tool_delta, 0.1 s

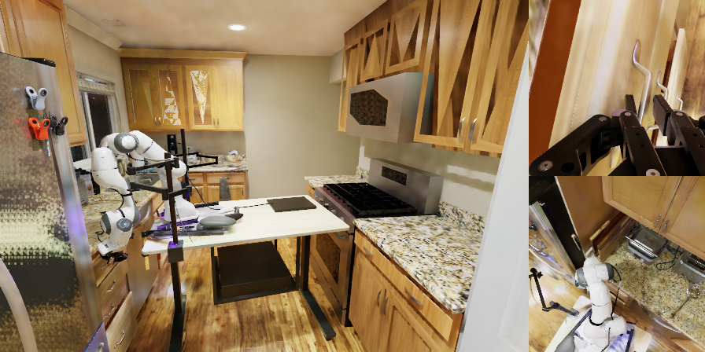R -847 780 1192, -50 80 32, 86 42 29, 20. Camera 663, 0 24 97, 100 0 0

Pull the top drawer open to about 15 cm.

R502527484500500500499
